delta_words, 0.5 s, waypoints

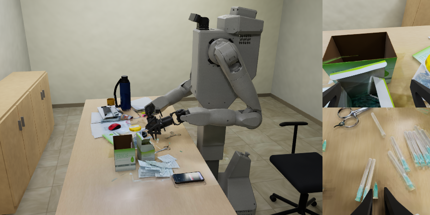R -46 889 1813, 20 71 -67, -98 8 -20, 15. L -74 704 1563, -93 36 -8, -8 1 100, 89. Camera 904, 0 34 94, 100 0 0

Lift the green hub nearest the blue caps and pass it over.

R down 1 tipaway 0 close 15 L left 1 up 2 away 1
